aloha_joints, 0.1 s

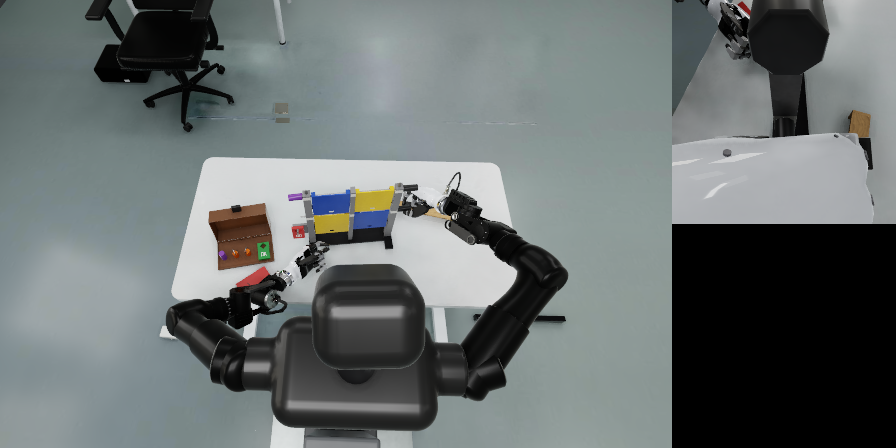R joints 95 -42 -25 76 -34 3 -7, 504 -164 182, -9 76 -65, 99 12 0, 18, tips -54 118 196, -56 174 188, -64 128 153, -84 130 144, -104 131 134. L joints -31 32 -9 -88 -2 9 -24, 399 75 106, 48 -75 46, 75 8 -66, 22, tips 38 129 191, 44 180 195, 56 130 159, 76 134 150, 96 137 141. Camera -93 30 1190, 47 2 -88, 3 -100 -1
[-0.549, 0.555, -0.160, -1.540, -0.031, 0.161, -0.415, 0.23, 0.038, 0.129, 0.191, 0.044, 0.180, 0.195, 0.056, 0.130, 0.159, 0.076, 0.134, 0.150, 0.096, 0.137, 0.141, 1.652, -0.726, -0.435, 1.335, -0.586, 0.061, -0.116, 0.18, -0.054, 0.118, 0.196, -0.056, 0.174, 0.188, -0.064, 0.128, 0.153, -0.084, 0.130, 0.144, -0.104, 0.131, 0.134]

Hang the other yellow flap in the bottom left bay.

[-0.533, 0.577, -0.155, -1.601, -0.024, 0.197, -0.429, 0.40, 0.039, 0.125, 0.192, 0.044, 0.183, 0.195, 0.056, 0.130, 0.159, 0.076, 0.134, 0.150, 0.096, 0.137, 0.141, 1.652, -0.726, -0.435, 1.335, -0.586, 0.061, -0.116, 0.00, -0.054, 0.118, 0.196, -0.056, 0.173, 0.188, -0.064, 0.128, 0.153, -0.084, 0.130, 0.144, -0.104, 0.131, 0.134]
